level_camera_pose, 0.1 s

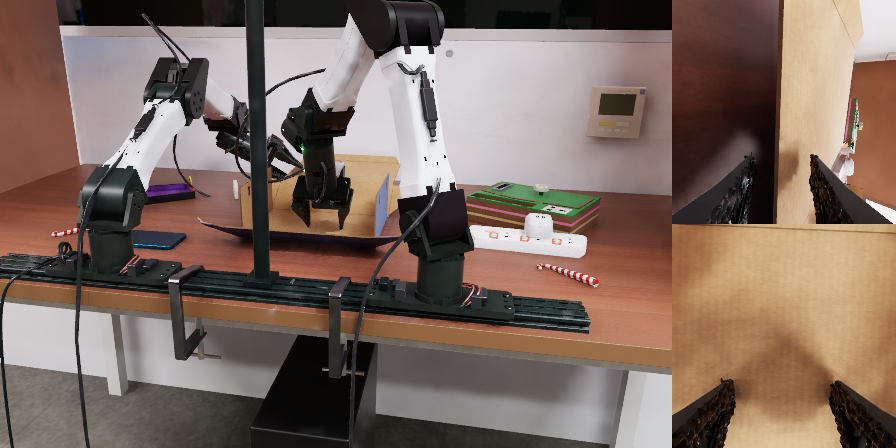R -19 350 1095, 7 91 41, 99 0 -16, 60. L -98 314 1379, 88 47 9, 48 -87 -13, 34. Camera 367, 0 31 95, 100 -1 0
R495587524507591541599500484060 L475579595588547509548413487034

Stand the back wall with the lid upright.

R498593519510594532598495483060 L477574594589545511546414481034
